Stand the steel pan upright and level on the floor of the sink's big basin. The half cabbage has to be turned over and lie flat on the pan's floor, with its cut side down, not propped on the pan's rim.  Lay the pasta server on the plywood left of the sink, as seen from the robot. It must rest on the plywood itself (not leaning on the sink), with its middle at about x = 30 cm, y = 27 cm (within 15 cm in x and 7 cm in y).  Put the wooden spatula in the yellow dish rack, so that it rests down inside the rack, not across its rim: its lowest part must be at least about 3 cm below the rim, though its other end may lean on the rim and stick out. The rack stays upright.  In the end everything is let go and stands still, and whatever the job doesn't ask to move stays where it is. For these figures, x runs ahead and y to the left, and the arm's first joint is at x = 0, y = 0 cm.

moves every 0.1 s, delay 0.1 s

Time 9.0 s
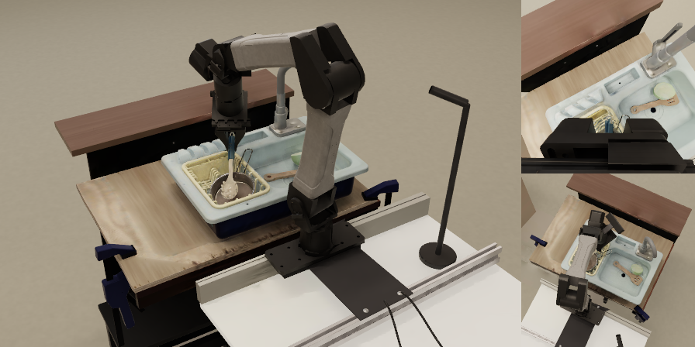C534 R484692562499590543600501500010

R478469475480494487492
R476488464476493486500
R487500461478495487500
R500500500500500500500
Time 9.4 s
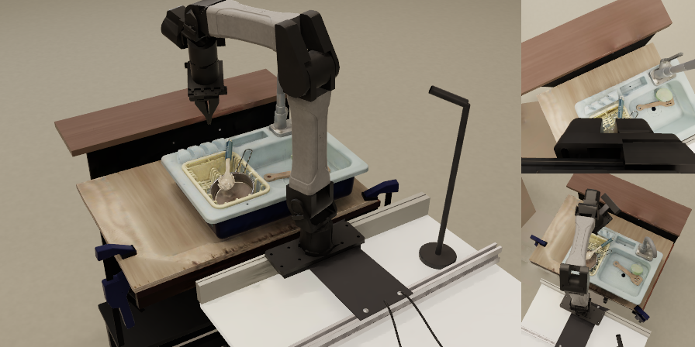C534 R472680562501594534600496508000

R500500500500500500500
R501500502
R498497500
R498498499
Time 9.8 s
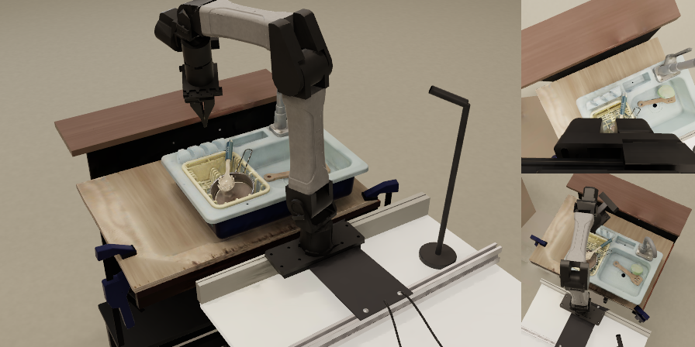C534 R471680561501595532599496509000

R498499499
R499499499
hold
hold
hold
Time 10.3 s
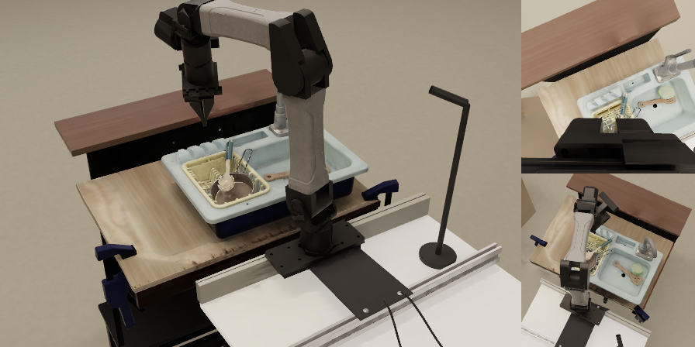C534 R471679561501595532600496509000

hold
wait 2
R509506496500502499528
R517511493501504500528
R526517490502506501523
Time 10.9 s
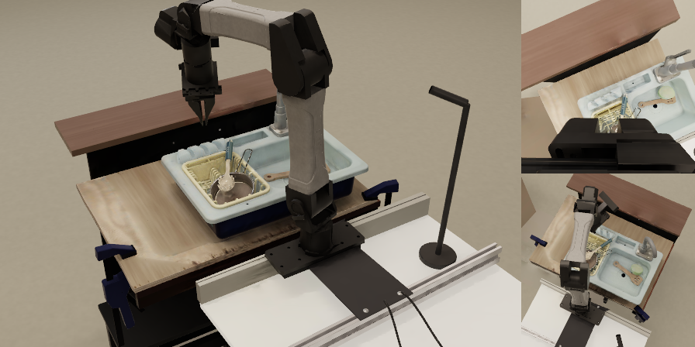C534 R471680561501595532600496509015

R528516490504507503500
R523509497507508506500
R515508505508508507500
R509510508508507506500
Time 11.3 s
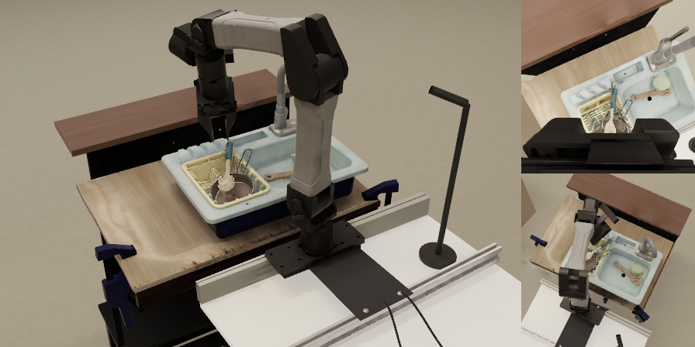C534 R480686555504595530600494507028

R506511509507506505500
R503510510506505504500
R501508511506505504500
R501507511506504504500
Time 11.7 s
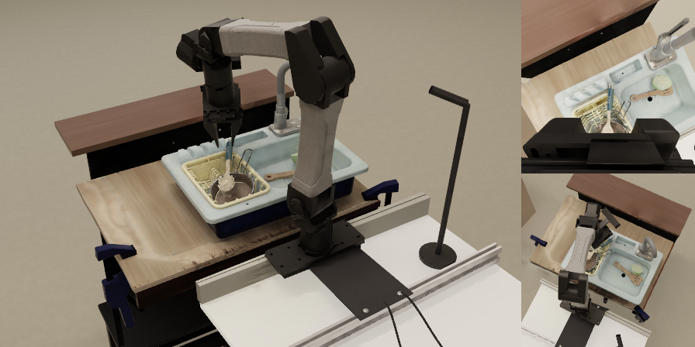C534 R482689555503595531600495504028

R501508510505504503500
R502509510504504503500
R502508509504504503500
R503507508504503502500
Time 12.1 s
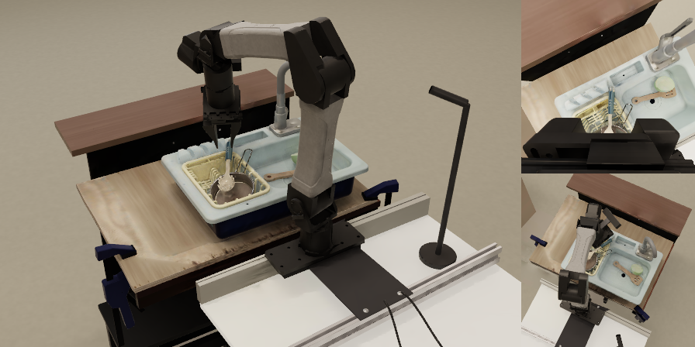C534 R482691557502594533600497503028

R503506506503503502500
R503504505503503502500
R503504505503503502500
R503504504503502501500
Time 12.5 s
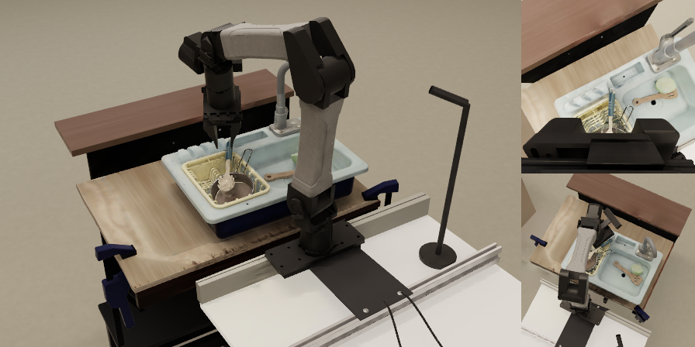C534 R481692558502594533600497502028

R503504504503502501500
R503502503503502501500
R502499504503502501500
R500497503502501502500
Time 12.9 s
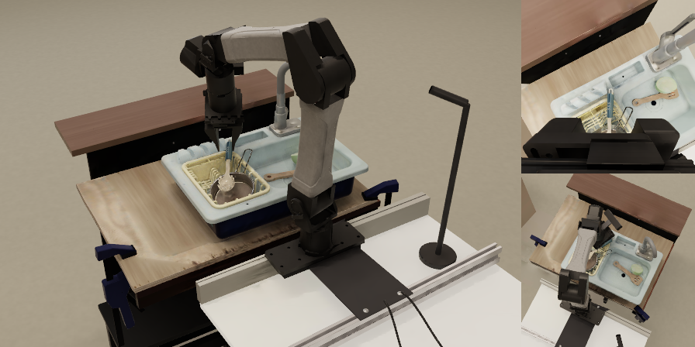C534 R482693558502594534600497501028

R500497502
hold
hold
R500501498
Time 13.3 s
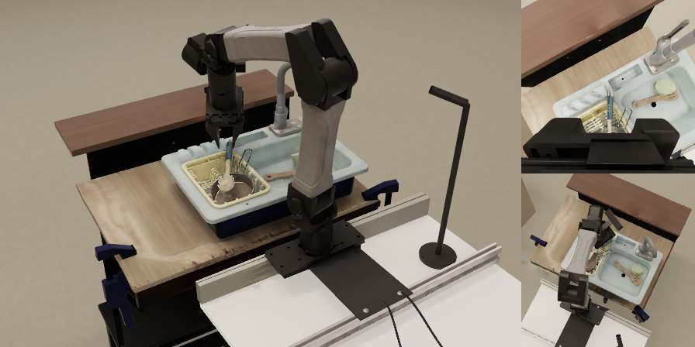C534 R482692559501593536600499500028

R500501498
R500501498
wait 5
R498509504501500500500
R497515509502501501500
R496519513
R495514514503501502500
R495514514
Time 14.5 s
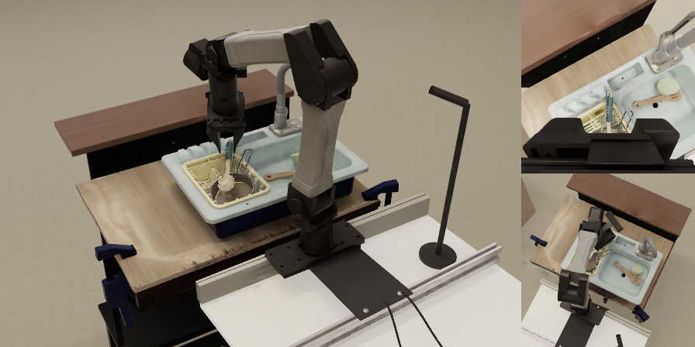C534 R483696560501593537600499499028

R496516511
R498517509
R498517509
R499516508
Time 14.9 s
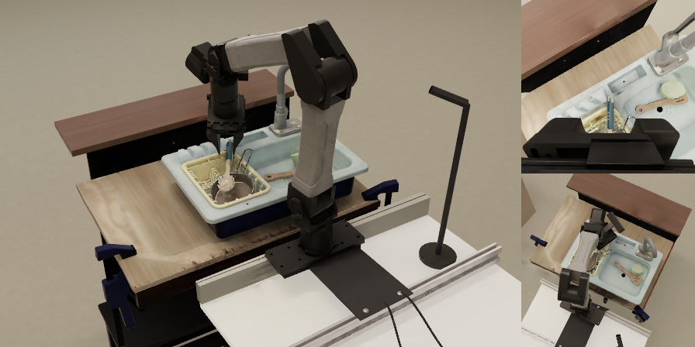C534 R482699562500592539600501498028

R498513507
R500512504498499497500
R502511501497499497500
R502510501497498497500
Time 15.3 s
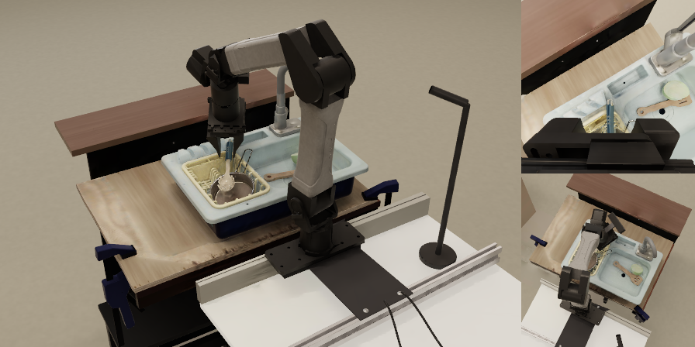C534 R482701563500592539600501497028

R502508501498498497500
R501507501498498497500
R501507500498498497500
R501507500498498497500
R501507500498498497500
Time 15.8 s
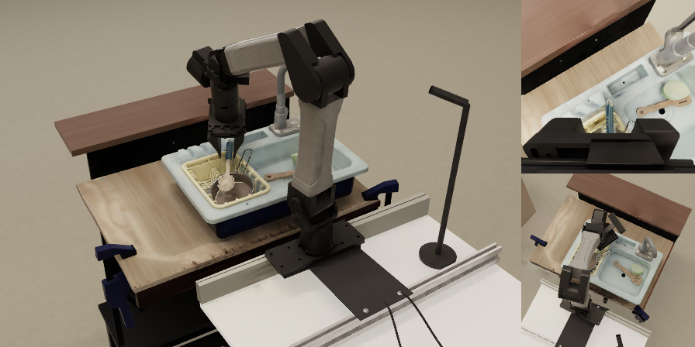C534 R483701563501592538600501497028

R501506501498498498500
R500503501
hold
hold
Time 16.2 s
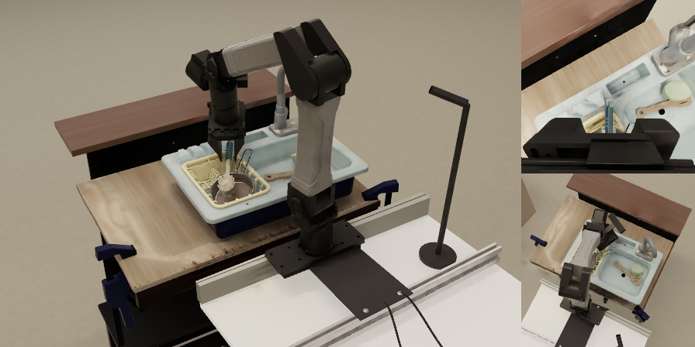C534 R483703563502593536600498499028

R499499501
hold
R499499501
R499499501
hold
R498499501
R498499501
R498499501
R498499501500500501472
R498499501500500501472
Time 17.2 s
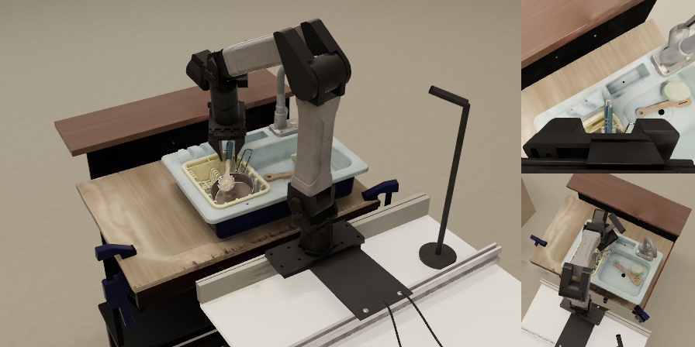C534 R483703563502593536600498499021

R498499501500500501485
R499499501501500500489
R499499501501500500489
R499499501501500500489
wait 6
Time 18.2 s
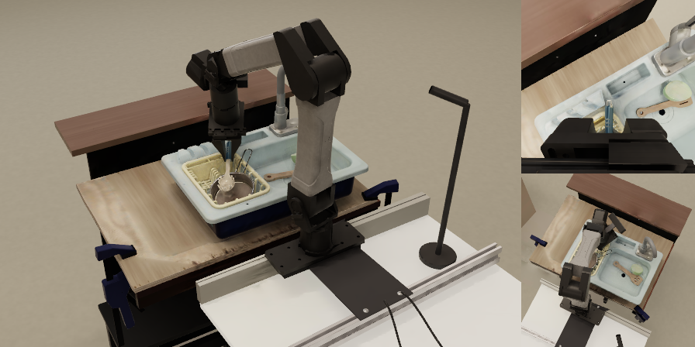C534 R483703563502593536600498499012

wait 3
R504497501
R508494501499500500490
R508490501
R507485502500500500490
R499478498501501499490
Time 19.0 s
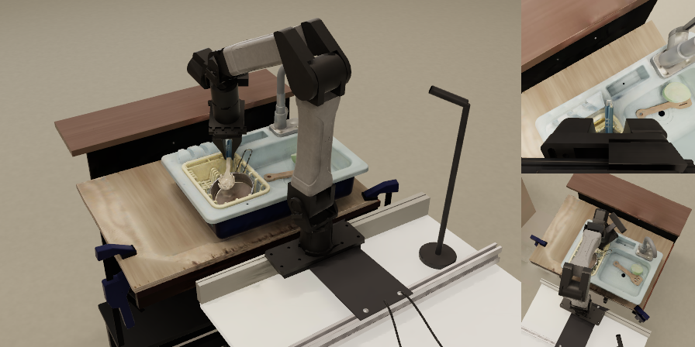C534 R483702564501593537600499498012

R493474492501501498490
R488473479495499495490
R485476466489498493490
R489483461485497491490
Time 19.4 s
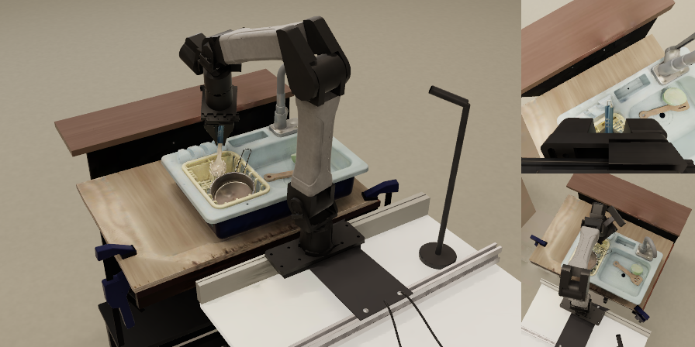C534 R477693565498591541600502500012

R490494457483496489490
R490499454482494487490
R486501454483493488490
R480504459488493490490
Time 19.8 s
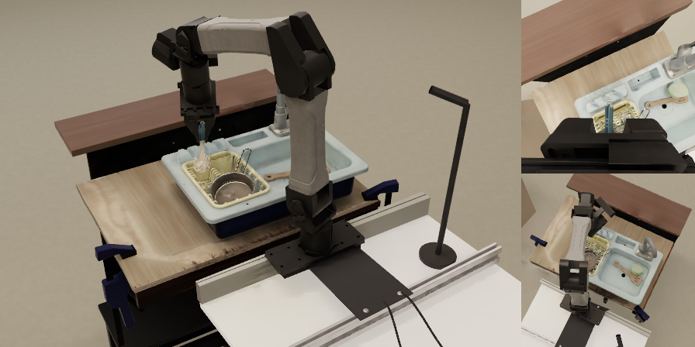C534 R468689558501594533600496509012

R477508464493493492490
R474511469496493493490
R485509478497496494490
R484511485500496495490
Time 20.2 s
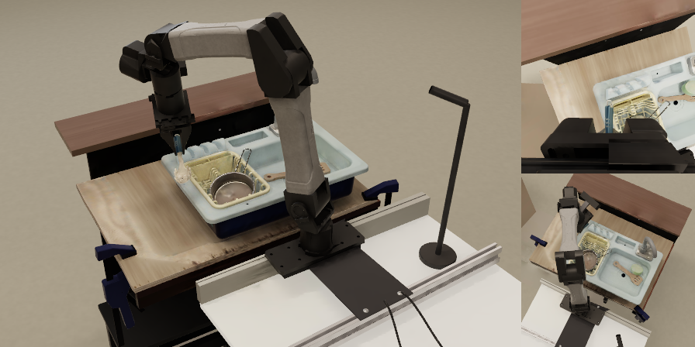C534 R457691548501596529598492521012

R481513488503496496490
R472516490505494497490
R478514492504495497490
R474517494503495501490
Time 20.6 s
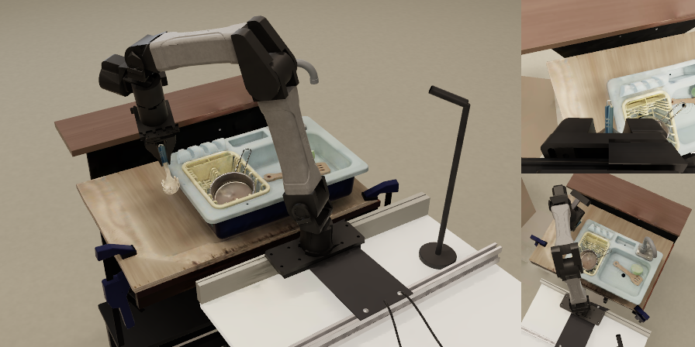C534 R449695544502595530595489528012

R472519497502495503490
R466524497502493504490
R474519498501494503490
R477525495498493504490
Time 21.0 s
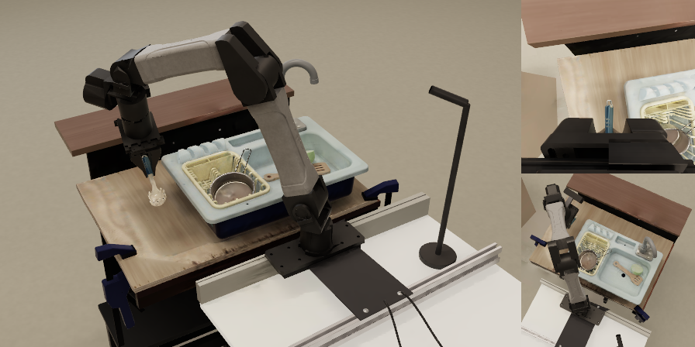C534 R441701542499595532594490533012

R480529495494492505490
R480535494491492505490
R488533491491493502490
R498534491492495499490
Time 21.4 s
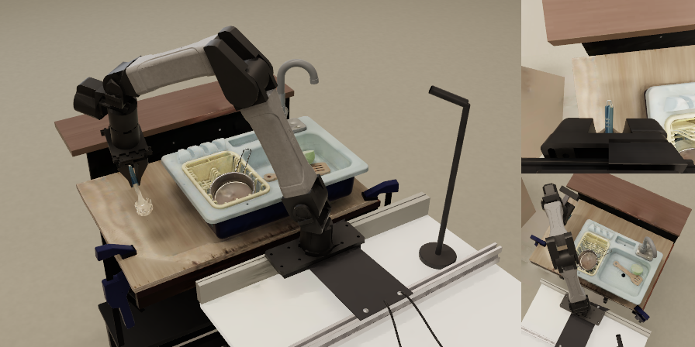C534 R433707541491595530592497539012

R504531493493496497490
R506530494493497497490
R508530495493498496490
R509528495494499496490
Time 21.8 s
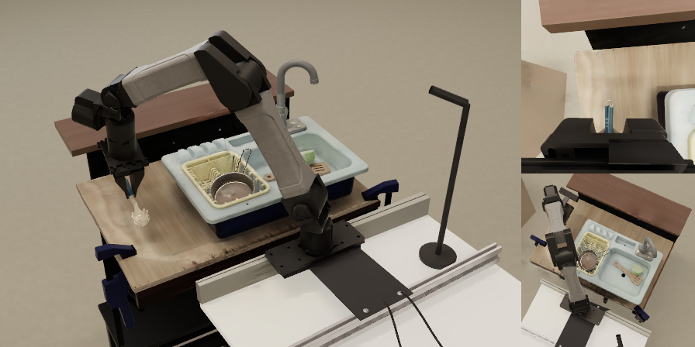C534 R431713540489596526591499542012

R510524496494499496490
R510522496494499496490
R510522496494499496490
R511522496495499496490
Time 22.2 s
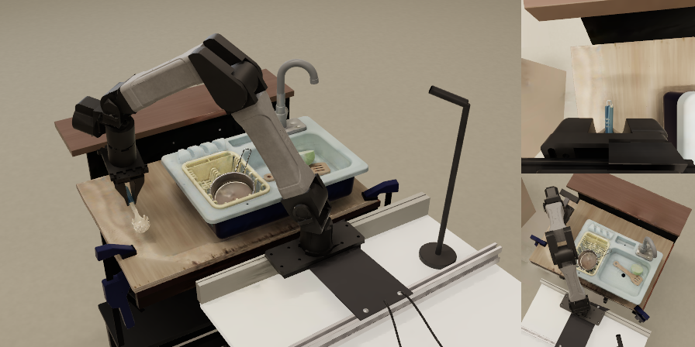C534 R431717540489597524591500542012

R512522496495499496490
R512519496495499496490
R512516496495500496490
R512513496496500496490
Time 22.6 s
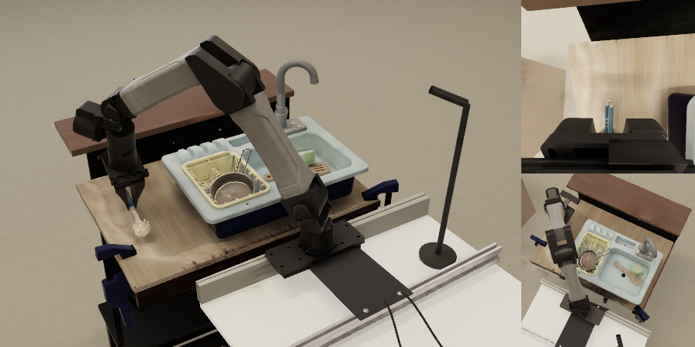C534 R431720540490597523591500542012

R512512496496500496490
R512512496496500496490
R512512496496500496490
R511511497496500496490
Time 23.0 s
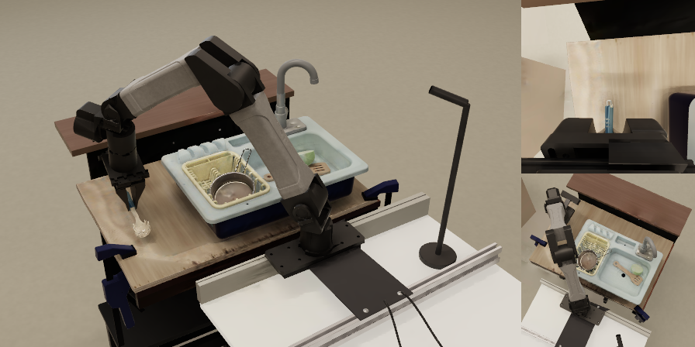C534 R431721540490597522591499542012

R508507498497499497490
R504503498
R502500498
R501499498
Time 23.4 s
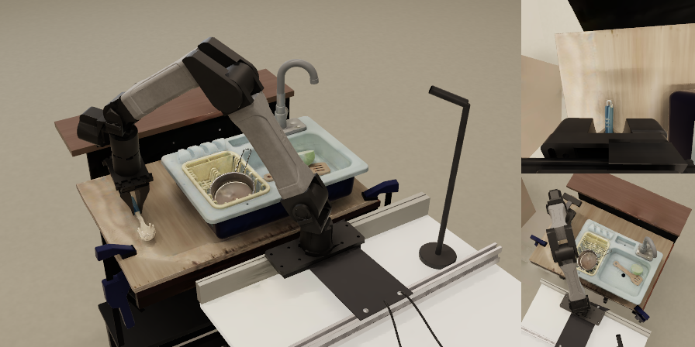C534 R433723540493598520591498542012

R501499499
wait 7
R501499499500500500540
R501499499500500500540
R499484502500502500540
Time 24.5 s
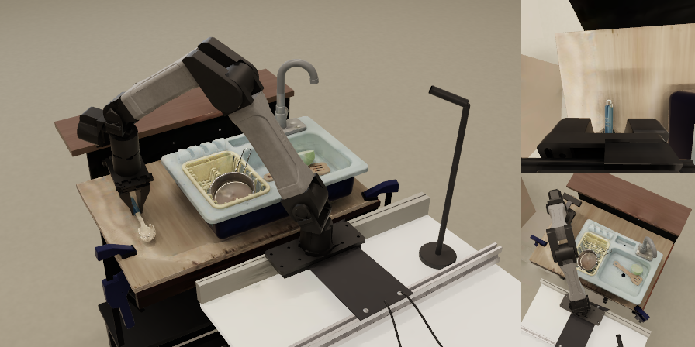C534 R433723540493598520591498542026

R497469504500505500536
R505451505503504500517
R511438507507504501510
R530432508512503500500
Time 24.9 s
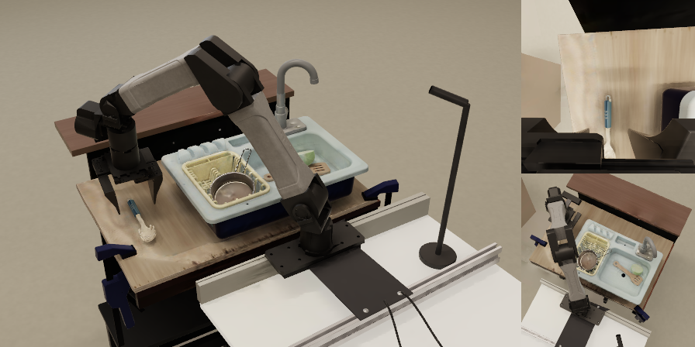C534 R434718539496598518590496542075

R542426510517502500500
R546437514519501501500
R551456514517501500500
R550472515515500499500
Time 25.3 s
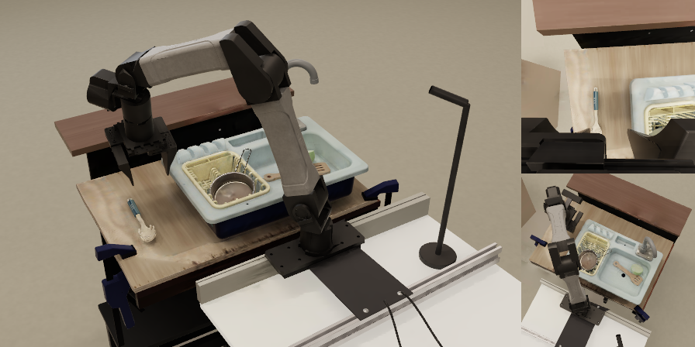C534 R445699540494595529591493541073

R537484515511500498500
R534484519512500501500
R534484521512500504500
R541483522513499505500
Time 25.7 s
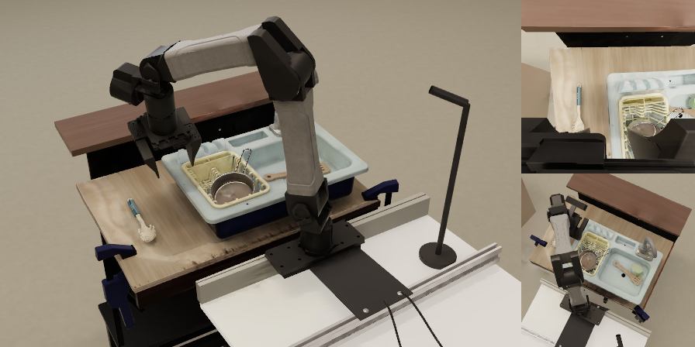C534 R458696542498594535590487542073

R526482522512500507500
R521483524513499509500
R523488524513498509500
R532490525513498508500
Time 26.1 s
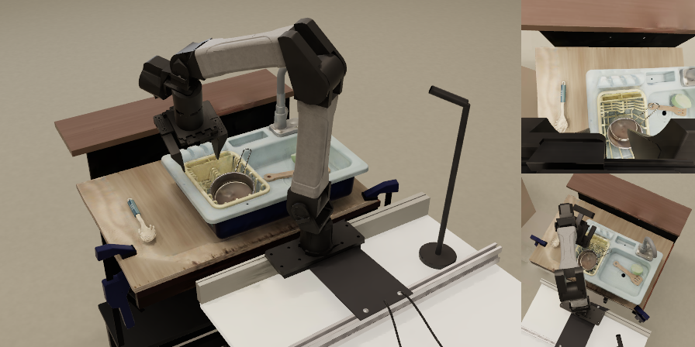C534 R471694545496592540590486542073

R523488522512499508500
R520488523512498508500
R522491524512498508500
R532494525512499508500
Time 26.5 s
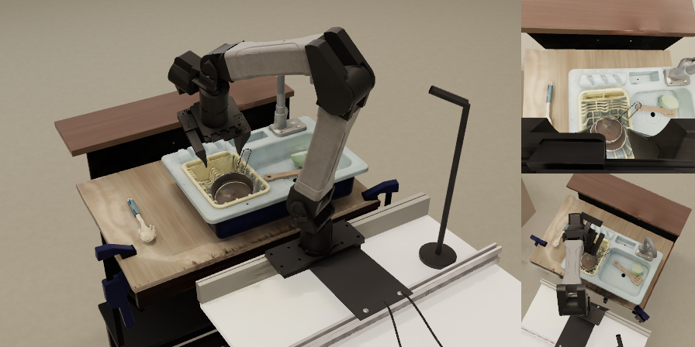C534 R482694549493589545590486541073

R522492520511498508500
R519493520511497508500
R519495522511496508500
R529498525512498508500
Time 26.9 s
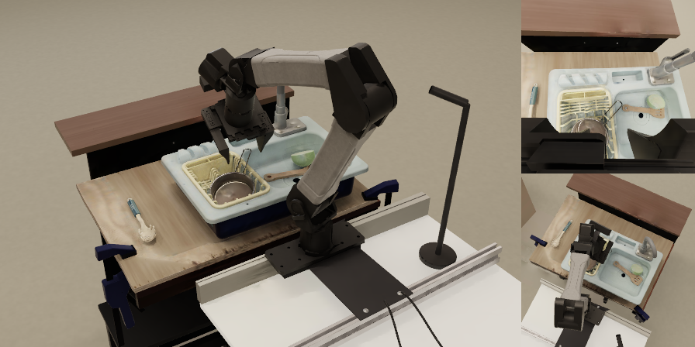C534 R493694553491586550591487540073

R521495521511498507500
R518495522512497506500
R519497524512497506500
R528501527513499506500
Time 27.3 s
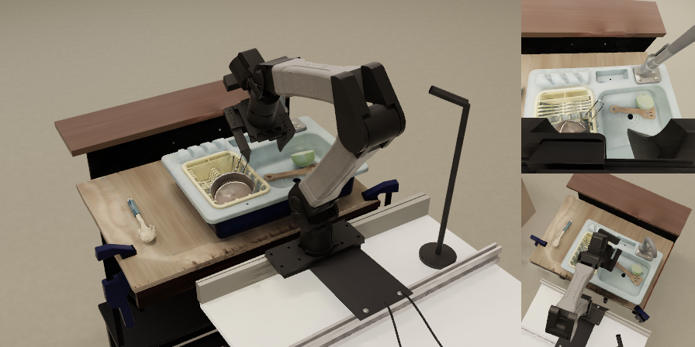C534 R504696557489583554592488537073

R520498523512498505500
R518498525513497505500
R519498528515497505500
R527501530515499504500
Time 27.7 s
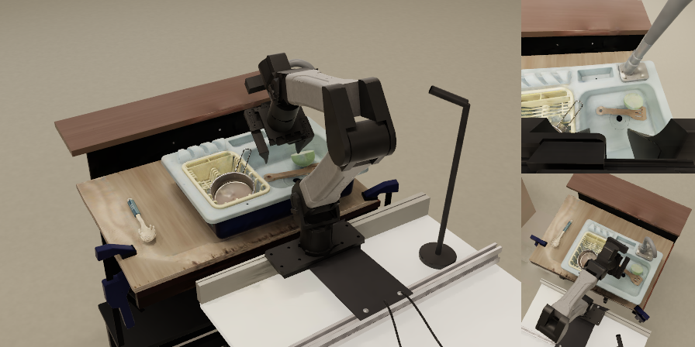C534 R514700561489581558593489534073

R521498526514498503500
R514495527514496502500
R511495528514496502500
R513497527513498502500
